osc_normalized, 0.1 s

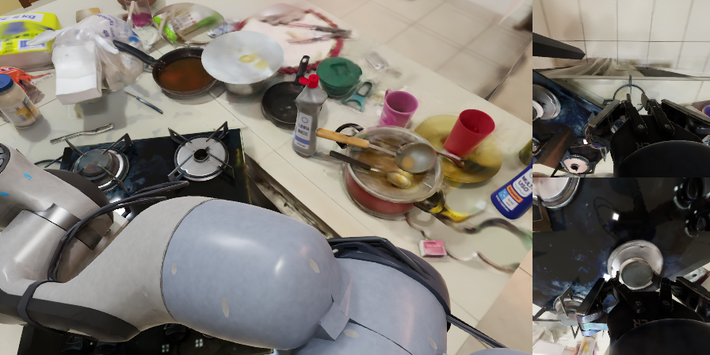R 375 380 88, 3 11 -99, -89 45 2, 69. L 552 651 137, 0 -1 -100, 69 72 0, 30. Camera 148 2 748, 55 2 -84, 4 -100 0

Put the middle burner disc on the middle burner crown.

[0.001, -0.002, 0.003, 0.000, 0.000, 0.000, -0.29, 0.000, 0.000, 0.000, 0.000, 0.000, 0.000, 0.32]
